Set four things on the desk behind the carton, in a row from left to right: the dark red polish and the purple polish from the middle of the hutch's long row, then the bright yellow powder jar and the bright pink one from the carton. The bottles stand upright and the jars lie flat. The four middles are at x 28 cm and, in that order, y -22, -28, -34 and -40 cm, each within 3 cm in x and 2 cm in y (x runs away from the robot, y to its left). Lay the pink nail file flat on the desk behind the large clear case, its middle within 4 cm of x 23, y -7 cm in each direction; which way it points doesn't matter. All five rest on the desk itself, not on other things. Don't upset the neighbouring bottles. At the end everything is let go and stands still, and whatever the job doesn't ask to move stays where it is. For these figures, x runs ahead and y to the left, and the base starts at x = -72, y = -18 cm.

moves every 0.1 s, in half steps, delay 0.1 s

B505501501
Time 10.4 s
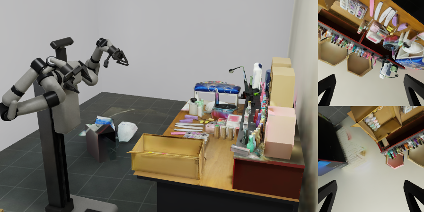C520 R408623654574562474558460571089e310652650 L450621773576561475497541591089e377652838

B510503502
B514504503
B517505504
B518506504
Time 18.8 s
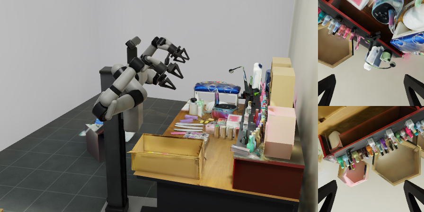C520 R525623670578562488544460580089e429652648 L544621794579561490480541589090e460652844

B518506505
B518506505
B519506504
B519506504
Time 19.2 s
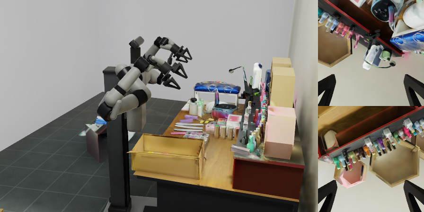C520 R530623671578562489543460581089e435652648 L549621796579561490479541589090e464652845

B519506504
B518506504
B518506504
B518506504
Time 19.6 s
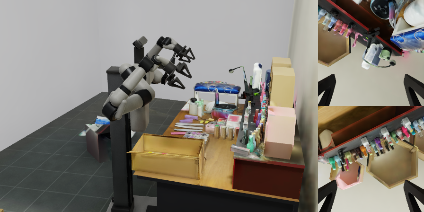C520 R536623672578562489543460581089e441652649 L553621797579561491479541589090e469652846

B518506504
B518506504
B518506505
B518506504
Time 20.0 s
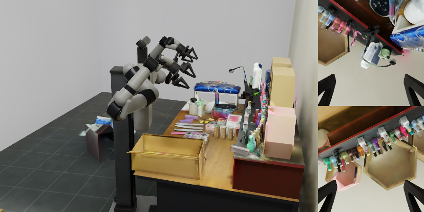C520 R541623674578562490542460582089e446652649 L558621799579561492478541588090e473652847

B518506504
B519506504
B519506504
B519506505
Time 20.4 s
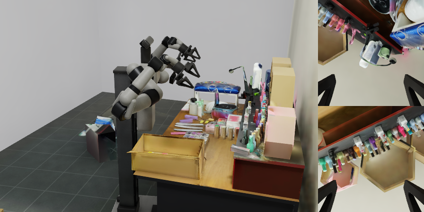C520 R547623675578562491541460582089e452652650 L562621801579561492477541588090e476652848

B514505503
B509504502
hold
hold
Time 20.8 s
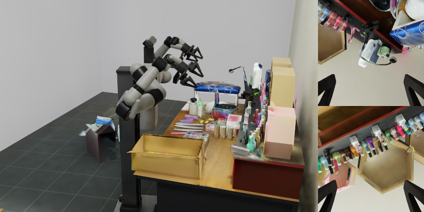C520 R551623676578562491541460582089e457652650 L566621802579561493476541588090e480652848

hold
hold
R518504498498498504460
R538508494495496507460
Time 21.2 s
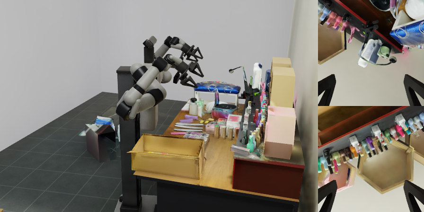C520 R552623677578562491541461582082e458651650 L566621802579561493476541588090e480652848

R557512491493494511460
R565508490493494511474
R560508493493494511490
R560508495491492511500
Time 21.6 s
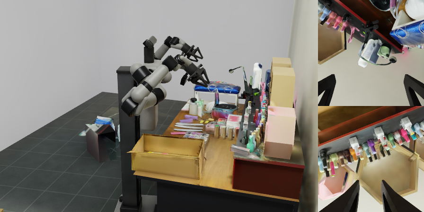C520 R563626674572568490541468585028e465644645 L566621802579561493476541588090e480652848

R566508492491492513500
R570512492491492513500
R572510494489492513500
R572510494489492513500
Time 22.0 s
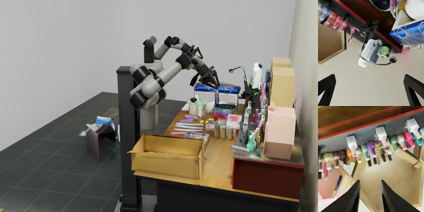C520 R576629672566574490540476588027e476634642 L566621802579561493476541588090e480652848

R572510494489490513500
R570510494489490513500
R570512492491492513500
R570510494489492513500
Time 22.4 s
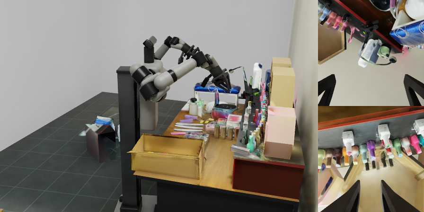C520 R590632670559580488537486592027e489622642 L566621802579561493476541588090e480652848

R572514492489492513500
R570518494491492511500
R568520492491494511500
R561532491491494511500e558458532
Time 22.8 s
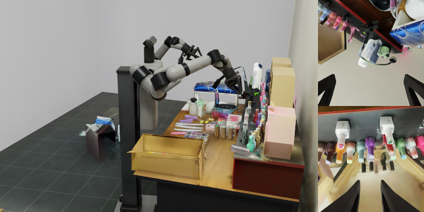C520 R605636668552584486534494594027e502612646 L566621802579561493476541588090e480652848

R555544492493496509500e552472530
R549546492495496507500
R532526494
R519534494
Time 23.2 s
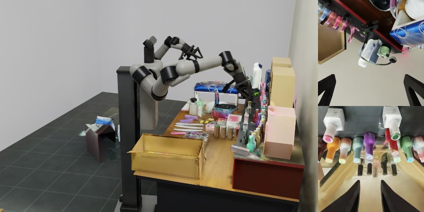C520 R616642666549586484532499595027e511607651 L566621802579561493476541588090e480652848

R517538494
R519536490
R515532494e513494509
R515522492e509490507
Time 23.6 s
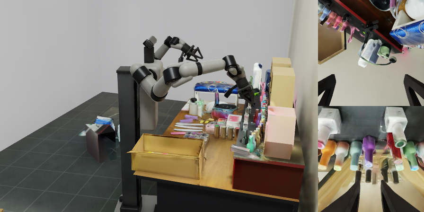C520 R619649665548586485531500595027e515608652 L566621802579561493476541588090e480652848

R509510495
R511504505
R510508501
R510510499
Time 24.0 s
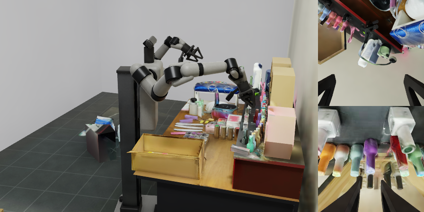C520 R620652664547587484531500595027e516607653 L566621802579561493476541588090e480652848

R509512495e507490505
R509512495e507488507
R506506495
R505498506
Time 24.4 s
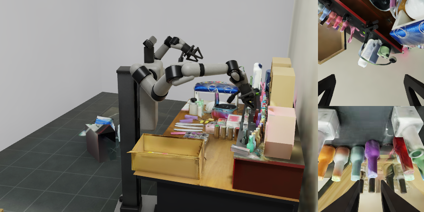C520 R622655663547587484532500595027e517606654 L566621802579561493476541588090e480652848

R503496506
R502496504
hold
hold
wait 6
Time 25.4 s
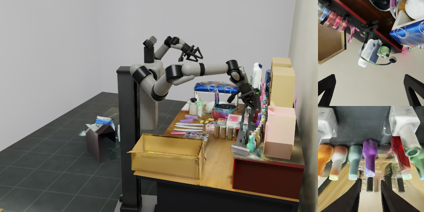C520 R622655664548586484531500595027e517606654 L566621802579561493476541588090e480652848

R510510497
R517518494
R525532487
R526548481
R520548484e526502519
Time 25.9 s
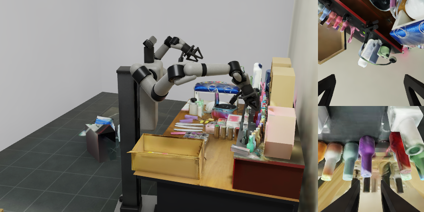C520 R626658664549586485530500595027e520606656 L566621802579561493476541588090e480652848

R517538490e522496518
R511520493
R512506501
R507502493500500500495
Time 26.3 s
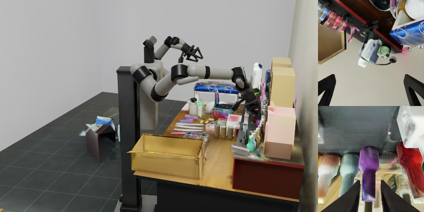C520 R629665662547587484531500595027e524607659 L566621802579561493476541588090e480652848

R503502494500500500495
R500502496500500500491
R500504496500502502491
R498504496500502502491
